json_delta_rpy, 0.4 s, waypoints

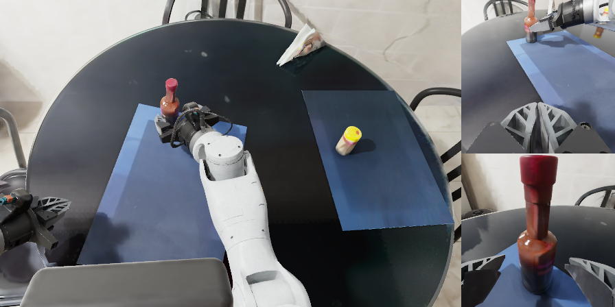R 643 -56 66, 85 39 -36, 42 -91 0, 75. L 388 172 90, 62 -57 -54, -67 -74 0, 0. Camera -5 -20 863, 54 -17 -82, -10 -99 14

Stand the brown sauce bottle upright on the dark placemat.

{"right": {"position": {"x": 30.0, "y": 13.9, "z": -2.6}, "rotation": {"roll": 0.0, "pitch": -0.1, "yaw": 0.0}, "grip": 0.44}, "left": {"position": {"x": -0.1, "y": 0.0, "z": -0.2}}}
